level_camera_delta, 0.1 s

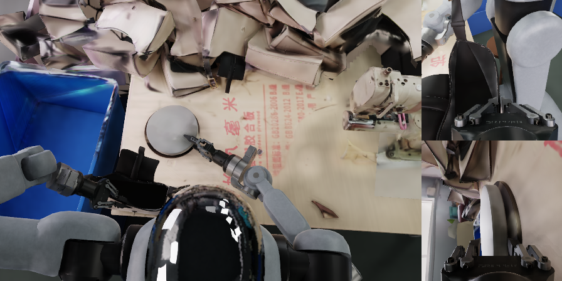R -61 1203 404, -80 24 56, 19 97 -14, 43. L -226 1088 152, 73 64 -25, -32 0 -95, 8. Camera 1238, 2 95 32, 100 -2 0

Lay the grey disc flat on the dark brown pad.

R494495501489499485512 L500500500500500500492
